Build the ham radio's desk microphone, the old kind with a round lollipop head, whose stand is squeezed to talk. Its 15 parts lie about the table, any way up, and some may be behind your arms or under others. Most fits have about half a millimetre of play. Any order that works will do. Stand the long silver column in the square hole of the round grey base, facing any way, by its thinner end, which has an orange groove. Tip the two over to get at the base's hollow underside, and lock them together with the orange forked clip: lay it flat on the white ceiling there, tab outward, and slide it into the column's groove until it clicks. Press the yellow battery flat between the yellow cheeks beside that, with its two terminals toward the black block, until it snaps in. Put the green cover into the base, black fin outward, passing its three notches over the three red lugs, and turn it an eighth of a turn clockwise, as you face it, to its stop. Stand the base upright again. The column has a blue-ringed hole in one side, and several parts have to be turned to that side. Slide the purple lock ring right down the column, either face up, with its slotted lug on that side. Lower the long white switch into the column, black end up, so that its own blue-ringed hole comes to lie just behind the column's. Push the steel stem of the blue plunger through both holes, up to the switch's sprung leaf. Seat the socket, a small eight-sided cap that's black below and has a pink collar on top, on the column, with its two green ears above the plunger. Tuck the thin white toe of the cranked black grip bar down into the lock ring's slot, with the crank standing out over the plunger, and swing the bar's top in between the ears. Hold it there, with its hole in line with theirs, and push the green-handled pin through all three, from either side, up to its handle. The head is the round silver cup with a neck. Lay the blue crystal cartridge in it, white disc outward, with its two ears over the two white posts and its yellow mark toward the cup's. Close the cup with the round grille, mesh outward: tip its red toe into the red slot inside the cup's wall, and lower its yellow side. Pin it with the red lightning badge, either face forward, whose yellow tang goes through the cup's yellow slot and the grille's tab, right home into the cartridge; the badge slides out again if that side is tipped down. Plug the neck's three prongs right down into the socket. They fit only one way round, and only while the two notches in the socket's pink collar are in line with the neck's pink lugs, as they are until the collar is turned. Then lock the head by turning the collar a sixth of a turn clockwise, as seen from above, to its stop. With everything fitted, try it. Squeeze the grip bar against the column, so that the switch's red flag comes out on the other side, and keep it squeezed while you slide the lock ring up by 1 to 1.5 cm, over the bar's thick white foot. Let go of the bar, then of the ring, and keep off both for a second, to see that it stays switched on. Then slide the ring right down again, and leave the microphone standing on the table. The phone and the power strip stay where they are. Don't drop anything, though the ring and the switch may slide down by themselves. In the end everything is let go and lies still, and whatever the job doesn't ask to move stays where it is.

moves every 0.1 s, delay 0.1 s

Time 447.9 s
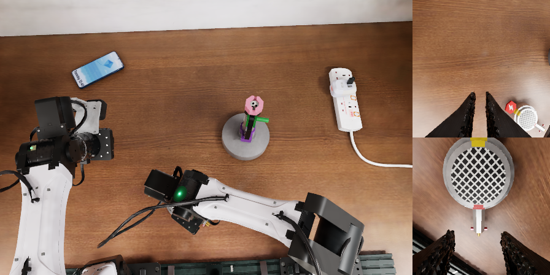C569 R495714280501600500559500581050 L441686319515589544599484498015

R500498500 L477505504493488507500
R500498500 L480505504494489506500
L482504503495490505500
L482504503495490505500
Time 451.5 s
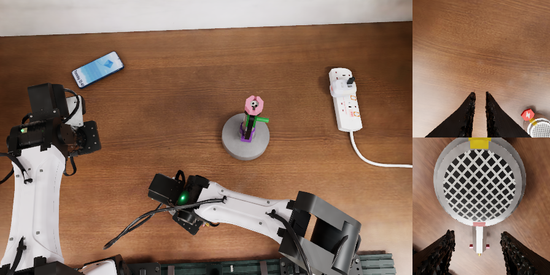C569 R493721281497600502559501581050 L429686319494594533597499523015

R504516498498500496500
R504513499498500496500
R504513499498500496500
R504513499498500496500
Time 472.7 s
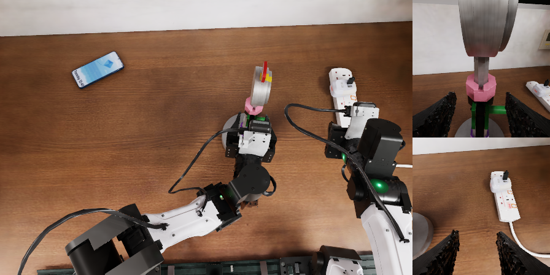C569 R581684328507563577600500491041 L527671330514506599599499486059

R503505502498504500500
R503505502498503500500
R503504501498503500500
R502502501
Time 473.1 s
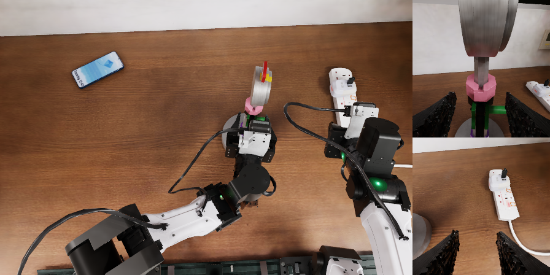C569 R581685329508564576599500489041 L527671330514506599599499486059

hold
hold
hold
hold
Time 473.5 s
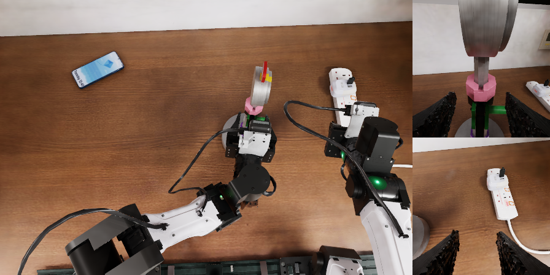C569 R582685329510565576599500487041 L527671330514506599599499486059

L499500506
L498500512500499500500
L499500512
L499500513
L501500511
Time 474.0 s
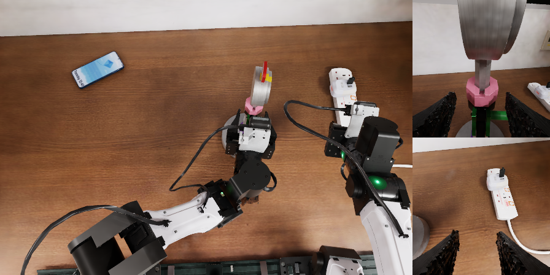C569 R582685329510565576599500487041 L527671332513506599599499487059

L503501511
L502501507
L503501507
L504500507
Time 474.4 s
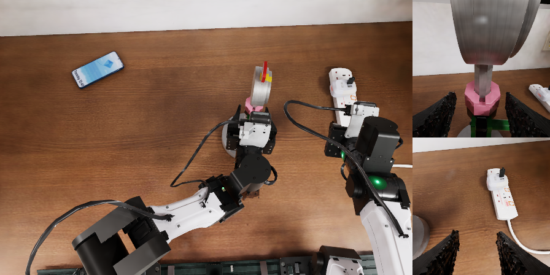C569 R582685329510565576599500487041 L528671335513506599599498487059

L505501509500502501500
L503501507
L502501504
L501500503
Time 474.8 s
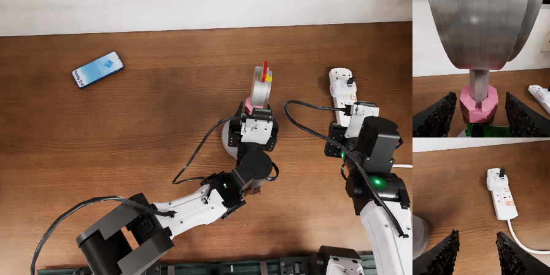C569 R582685329510565575599500487041 L529671337514506599599498486059

L501500502
L500501502
L500501502
L500501502
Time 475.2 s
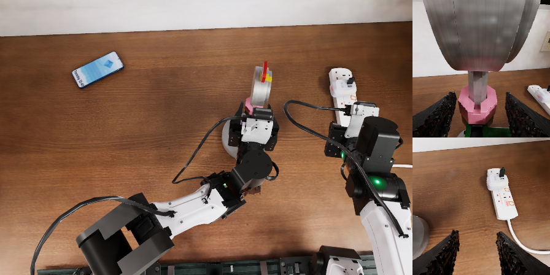C569 R582685329510565575599500487041 L529671337514506599599498486059

hold
hold
L500501500500500501476
L500501500500500501476
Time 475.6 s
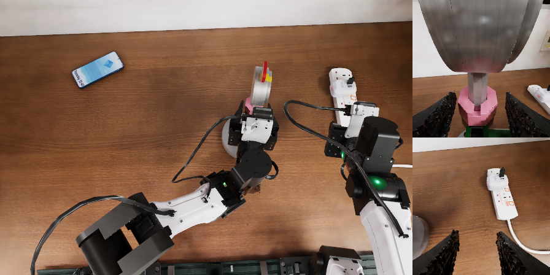C569 R582685329510565575599500487041 L529671337515506599599499485053

L499501500500500501488
L500500500500500500495
L500501500499500500495
L500501500499500500495
